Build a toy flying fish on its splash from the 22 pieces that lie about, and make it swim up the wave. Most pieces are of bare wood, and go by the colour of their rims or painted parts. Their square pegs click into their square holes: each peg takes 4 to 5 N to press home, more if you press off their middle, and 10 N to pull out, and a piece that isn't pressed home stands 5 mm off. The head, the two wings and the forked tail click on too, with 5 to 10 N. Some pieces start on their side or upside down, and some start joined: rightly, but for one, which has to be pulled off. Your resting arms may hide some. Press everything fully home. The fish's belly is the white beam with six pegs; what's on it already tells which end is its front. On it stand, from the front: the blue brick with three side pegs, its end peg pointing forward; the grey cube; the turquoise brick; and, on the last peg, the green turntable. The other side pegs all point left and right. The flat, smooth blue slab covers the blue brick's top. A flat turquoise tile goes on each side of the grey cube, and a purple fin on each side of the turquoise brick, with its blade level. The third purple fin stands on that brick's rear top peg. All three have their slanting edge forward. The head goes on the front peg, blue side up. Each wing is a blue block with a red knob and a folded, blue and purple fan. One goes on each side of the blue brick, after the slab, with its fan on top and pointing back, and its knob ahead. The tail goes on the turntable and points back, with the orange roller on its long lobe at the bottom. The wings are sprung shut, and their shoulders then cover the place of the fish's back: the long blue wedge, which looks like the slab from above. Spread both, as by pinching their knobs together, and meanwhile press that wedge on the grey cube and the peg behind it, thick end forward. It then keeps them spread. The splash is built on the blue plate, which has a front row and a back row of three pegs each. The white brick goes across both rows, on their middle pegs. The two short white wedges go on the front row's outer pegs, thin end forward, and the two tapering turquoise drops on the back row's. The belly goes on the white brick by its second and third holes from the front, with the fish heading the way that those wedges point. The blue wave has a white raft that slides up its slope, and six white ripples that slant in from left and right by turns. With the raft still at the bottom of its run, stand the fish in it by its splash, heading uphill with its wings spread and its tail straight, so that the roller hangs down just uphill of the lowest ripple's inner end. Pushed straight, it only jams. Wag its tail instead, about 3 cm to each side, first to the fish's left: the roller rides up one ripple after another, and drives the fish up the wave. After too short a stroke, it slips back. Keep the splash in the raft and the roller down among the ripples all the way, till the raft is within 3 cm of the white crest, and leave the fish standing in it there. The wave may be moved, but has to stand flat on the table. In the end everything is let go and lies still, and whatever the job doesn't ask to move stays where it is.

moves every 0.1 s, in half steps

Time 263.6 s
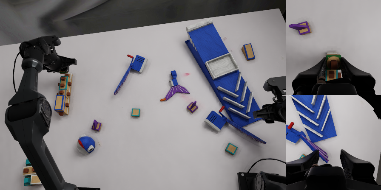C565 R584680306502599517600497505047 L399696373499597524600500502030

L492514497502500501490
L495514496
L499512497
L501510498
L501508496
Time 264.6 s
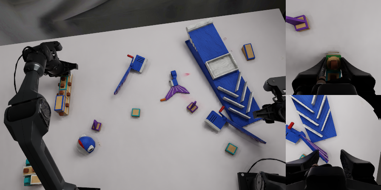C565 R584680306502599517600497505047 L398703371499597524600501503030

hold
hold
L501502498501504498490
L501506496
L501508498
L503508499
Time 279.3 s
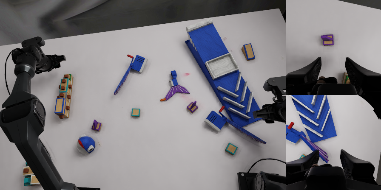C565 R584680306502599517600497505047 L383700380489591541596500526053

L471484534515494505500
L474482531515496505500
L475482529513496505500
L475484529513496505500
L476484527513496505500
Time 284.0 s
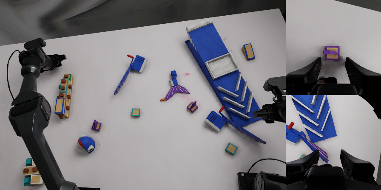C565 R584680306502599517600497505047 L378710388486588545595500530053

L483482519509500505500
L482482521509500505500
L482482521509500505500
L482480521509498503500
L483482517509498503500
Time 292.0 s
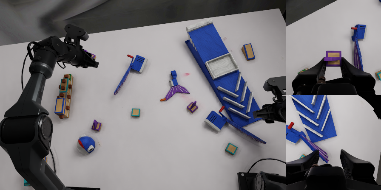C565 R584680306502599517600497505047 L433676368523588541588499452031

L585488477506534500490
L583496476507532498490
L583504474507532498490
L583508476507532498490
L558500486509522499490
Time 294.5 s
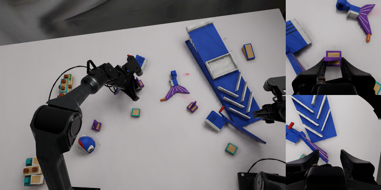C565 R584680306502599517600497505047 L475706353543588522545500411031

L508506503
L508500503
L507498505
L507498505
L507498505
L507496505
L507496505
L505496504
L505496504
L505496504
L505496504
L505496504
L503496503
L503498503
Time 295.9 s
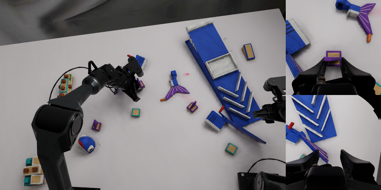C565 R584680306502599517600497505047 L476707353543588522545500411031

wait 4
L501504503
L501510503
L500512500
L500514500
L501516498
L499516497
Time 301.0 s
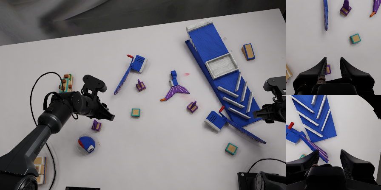C565 R584680306502599517600497505047 L445688321517595528588498452029

L450518455494472506500
L454522461494476504500
L457524466496478505500
L463522472498480506500
L469516479501484504500
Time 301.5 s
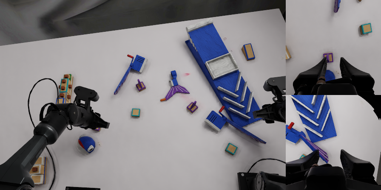C565 R584680306502599517600497505047 L438693314511596525594499465029

L474514483501486504500
L477512488501488504500
L479512488501490503500
L481510489499492502500
L482510490499492502500
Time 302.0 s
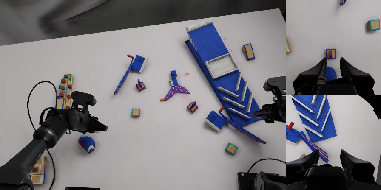C565 R584680306502599517600497505047 L435695312508596525596500470029

L482510490499492502500
L484508492501494503500
L487506493
L489502496
L491500497
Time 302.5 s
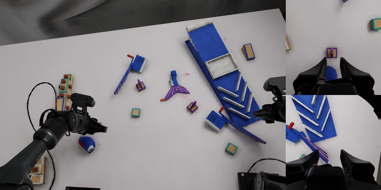C565 R584680306502599517600497505047 L434697311507596525596500472029

L491500497
L491500497
L491500497
L491500497
L491500497
L492498497
L496498499
hold
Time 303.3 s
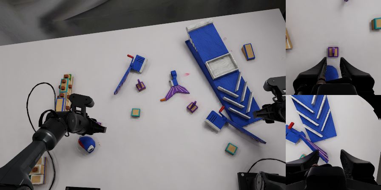C565 R584680306502599517600497505047 L433697310506596525596501473029

hold
hold
L501516504
L501528509
L501532509
L502534507496498501500
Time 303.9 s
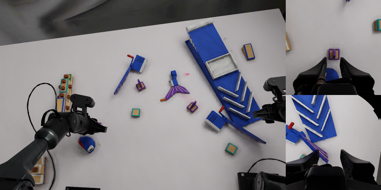C565 R584680306502599517600497505047 L433700312506596527597501474029

L502532505
L503528503
L503522503
L501522503
L502522501
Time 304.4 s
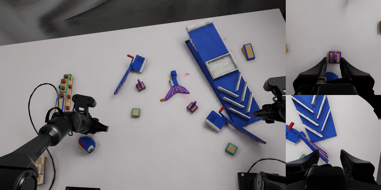C565 R584680306502599517600497505047 L433703313506596526597501475029

L502520501
L503518499
L504518499
L503516499
L503512497
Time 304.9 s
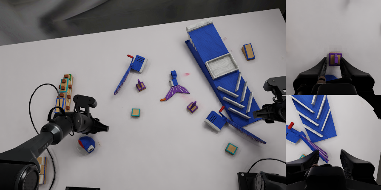C565 R584680306502599517600497505047 L433705314505596526597502475029

L503510497
L504508495
L504508495
L504508495
L503508497
L504508495
L503506497
L503506497
L503506497
L503506497
L503506497
L503506497
L503504497
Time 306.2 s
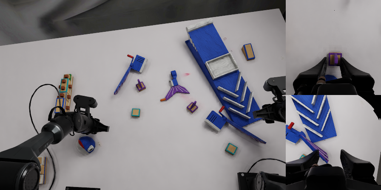C565 R584680306502599517600497505047 L433706313505597525597501476029

hold
hold
hold
L501502498500500500471
L500502500500500500471
L500500500500500500486
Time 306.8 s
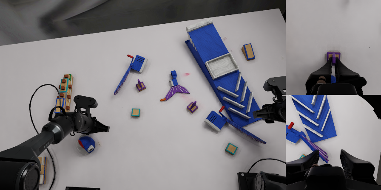C565 R584680306502599517600497505047 L433706313506597525597501476005

hold
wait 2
L500486500
L500470500
L500456500
L501446504
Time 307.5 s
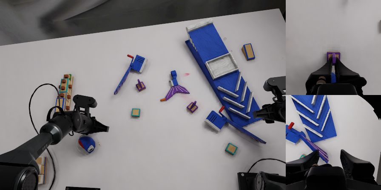C565 R584680306502599517600497505047 L433703312506597524597500475005

L493452527504498499496
L485458548504496501495
L474462567504492501495
L466466577502490501495
L460470577499490502495
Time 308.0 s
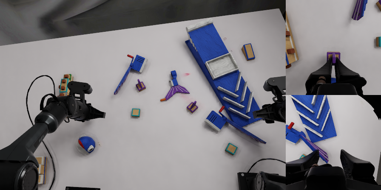C565 R584680306502599517600497505047 L431696324506596527598500480005

L457470574499490502495
L453470573499490502495
L452470570499490502495
L446472568499490502495
L441472566499490502495
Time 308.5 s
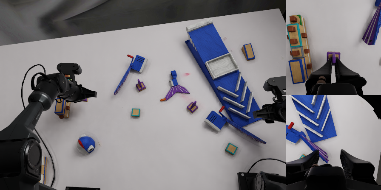C565 R584680306502599517600497505047 L423691340504596527599499488005

L440474564499490502495
L436474560499490502495
L433474557499490502495
L430474554499490502495
L450482533499494502495
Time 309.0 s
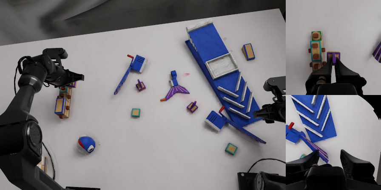C565 R584680306502599517600497505047 L411687352502596527600499495005

L453486526499494504495
L452488523499494504495
L451486525499494504495
L454486522499494502495
L458488517
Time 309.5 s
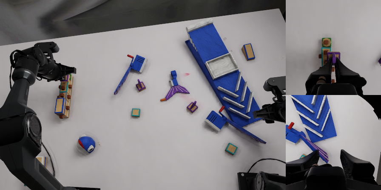C565 R584680306502599517600497505047 L404686358501596527600499499005

L466490513499496502495
L471490509
L477496505
L482502502
L484508503
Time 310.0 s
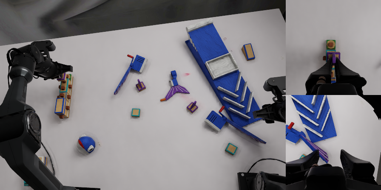C565 R584680306502599517600497505047 L401686360501597526600499500005

L484508503
L484504503
L486498504
L487496502
L489496500
L489494500
L489494500
L489496500
L489496500
L489496500
L489496500
L489494500
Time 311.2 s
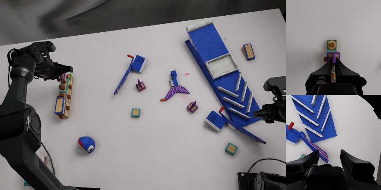C565 R584680306502599517600497505047 L400688360500597526600500500005

L489496500
L494496500
L496496501
L496496501
L496496501
L496496501
L496496501
L497496501
L497496501
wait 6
L500500500499498502495
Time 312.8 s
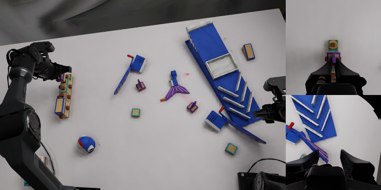C565 R584680306502599517600497505047 L399688360500597526600500501005

L498504499497496501495
L500508500
L500514500
L501520498
L503524499
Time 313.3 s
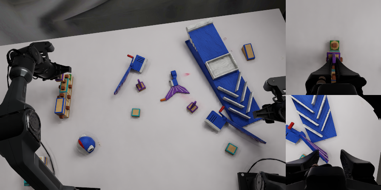C565 R584680306502599517600497505047 L398688360498596526600501501005

L503526499
L501524496
L501522496
L504522495
L503518497
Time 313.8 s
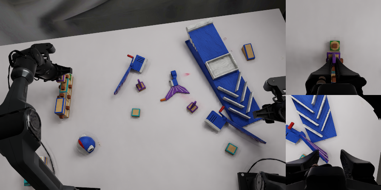C565 R584680306502599517600497505047 L398690360498596527600501501005

L504516495
L504514495
L504512495
L502512494
L501512496
L501510496
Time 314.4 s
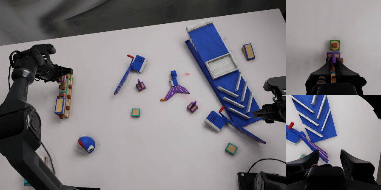C565 R584680306502599517600497505047 L398691360498597526600501501005

L503508497
L503508497
L503508499
L501506498
L501506498
L501506498
L503506499
L503506499
L501506498
L501506498
L505500498
L508496496
L508496494
L508498494
L508500494
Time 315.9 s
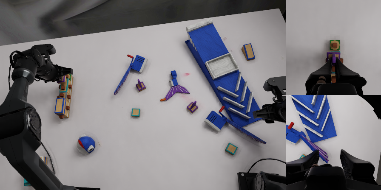C565 R584680306502599517600497505047 L398692360498597526600501502005

L511502493
L510504495
L510506495
L508506496
L508506496
L508506496
L508506496
L508506496
L508506496
L508506496
L508506496
L508506496
L506504496
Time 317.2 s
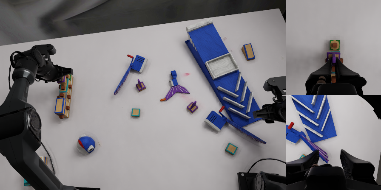C565 R584680306502599517600497505047 L398692360498596526600502502005

L505504498
L503504497
L503504497
L503506497
L503504497
L503504497
L503504497
L503504497
L503504497
L504500495
L504494495
L506494496
L506496494
L506496496
L506498496
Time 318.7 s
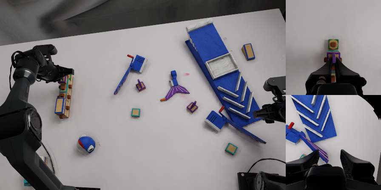C565 R584680306502599517600497505047 L399692359498597525600501502005

L506500496
L506504496
L503504497
L501504498
hold
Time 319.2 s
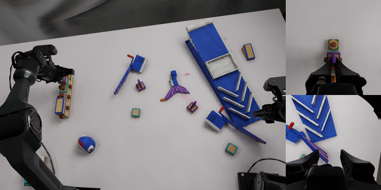C565 R584680306502599517600497505047 L399692359498597526600502502005

hold
hold
hold
hold
hold
L498502499
L497502503
L497504501
L500506500
hold
L500496500
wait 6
L501502498498502499495
L499506497
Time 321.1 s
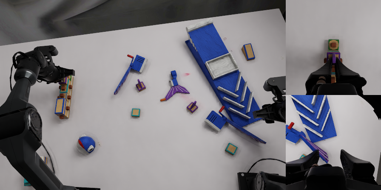C565 R584680306502599517600497505047 L399693359498597525600501502005

L499510497
L499512497499500497495
L500516494497500497495
L500520494
L501522492494500498495
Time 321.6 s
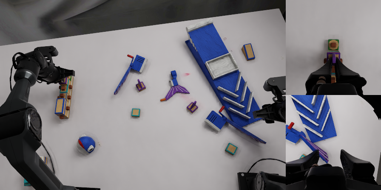C565 R584680306502599517600497505047 L399694359499597526600501502005

L501524492492500497495
L501526492492500497495
L501530492492502497495
L499530491492502497495
L501528492492500497495
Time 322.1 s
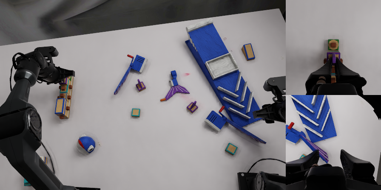C565 R584680306502599517600497505047 L399694359499597525600500501005

L501526492492500497495
L499524491494500498495
L501524492494500498495
L501524492494500498495
L500526489492500497495
L499526491492500497495
L501526492492500497495
L501524492492500499495
L499524491492500499495
L501524492494500498495
L501524492494500498495
L499516496496500501495
L497508497496500501495
L498500499498500499495
L497492503502500501495
L497494503502500501515
L497494503500500500515
L497494503500500500510
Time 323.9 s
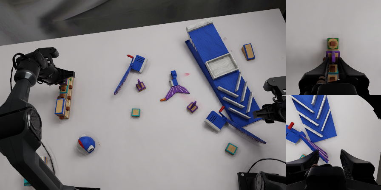C565 R584680306502599517600497505047 L400695358500597524600500501018

L495492507
L494492511
L494490511
L494474504
L494458500
L495444496
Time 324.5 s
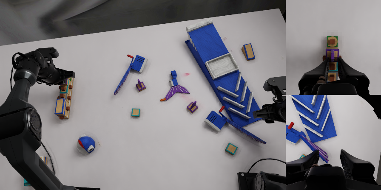C565 R584680306502599517600497505048 L400693357501598522600499500019

L493430495508498503500
L481432483508498503500
L468438470506498502500
L460446452503498503540
L452454437501498503540
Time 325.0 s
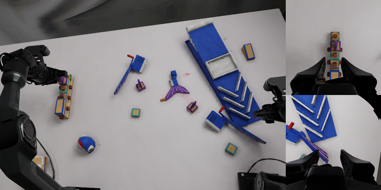C565 R584680306502599517600497505048 L397683351500597523600499501043

L454458433502500501540
L457464430502500501532
L458468428504500501519
L460474427504500501506
L461480425
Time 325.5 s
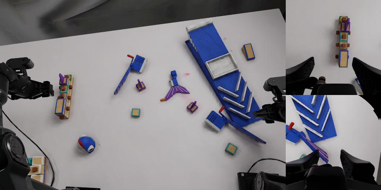C565 R584680306502599517600497505048 L390678336501597522600499502084

L463486424503498503500
L465488424
L467492425505498504500
L466496427507498505500
L468498427507498505500
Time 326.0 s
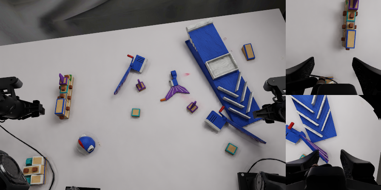C565 R584680306502599517600497505048 L384678317502598521600498503084

L473500427507498505500
L474502423507498505500
L475504426507498505500
L480508425506496506500
L482512424506496506500
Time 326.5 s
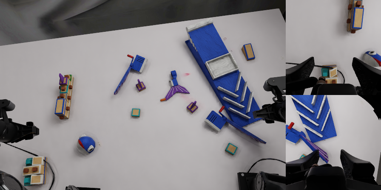C565 R584680306502599517600497505048 L381681299502597523600497505084

L484514424506496506500
L485520427506498506500
L487526428506498506500
L488528430504498508500
L490534437504496508500
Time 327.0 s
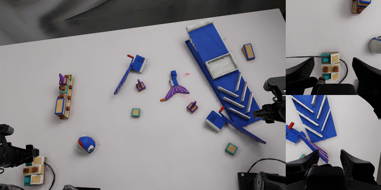C565 R584680306502599517600497505048 L381686284501597524600497507084

L491534446504496508500
L492530457504498508500
L490524467504498508500
L488518473504498508500
L487510483504498508500
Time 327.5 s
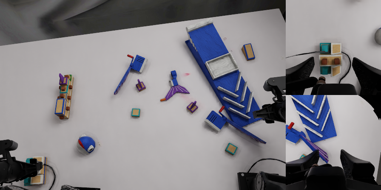C565 R584680306502599517600497505048 L381694275500597525600497509084

L488508487502498507500
L489508490502498507500
L491508488502498507500
L491510488502498507500
L491510488502498507500
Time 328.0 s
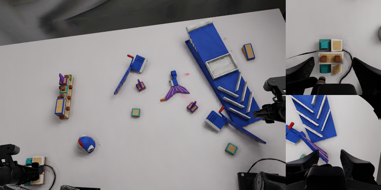C565 R584680306502599517600497505048 L382696272499597526600498510084

L489508488502498507500
L489506490
L489502494
L490498499
L490498499
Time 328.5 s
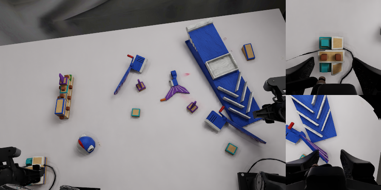C565 R584680306502599517600497505048 L382698271498596527600500510084

L490498499
L490498499
L490498499
L490498499
L492498499
L496498501
L496498501
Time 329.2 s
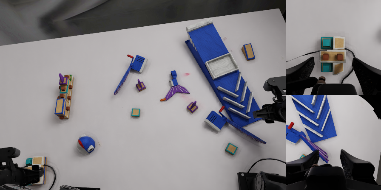C565 R584680306502599517600497505048 L381698271496596527599501510084

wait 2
L496514505
L497528509498500499500
L499534510
L501534509
L503530510
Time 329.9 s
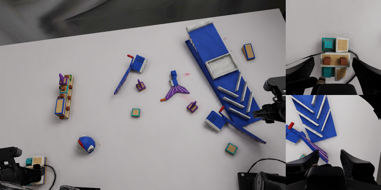C565 R584680306502599517600497505048 L379702272495596526599502512084

L504526508
L504520506
L504518506
L504518506
L504516506
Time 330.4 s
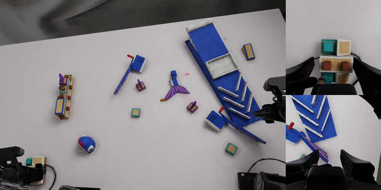C565 R584680306502599517600497505048 L379705273495596526599502512084

L504516506
L507516505
L507512505
L508508503
L508506503
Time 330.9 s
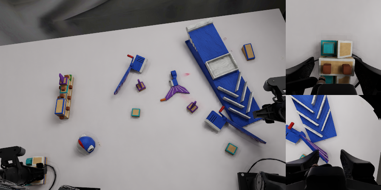C565 R584680306502599517600497505048 L379707273495596526599502512084

L506506502
L506506502
L508506503
L506504502
L506504502
L506504500
L506504500
L506504500
L506504500
L506504502
L508506501499502496500
L510506501
L508506501
L506504500
L506504502
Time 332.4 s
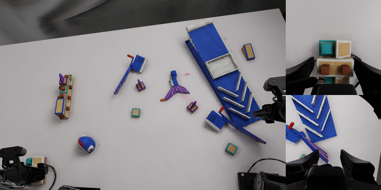C565 R584680306502599517600497505048 L379708273496596526599501511084

L506502502
L504502501
L504502501
L504502501
L504502501
L504502501
L504502501
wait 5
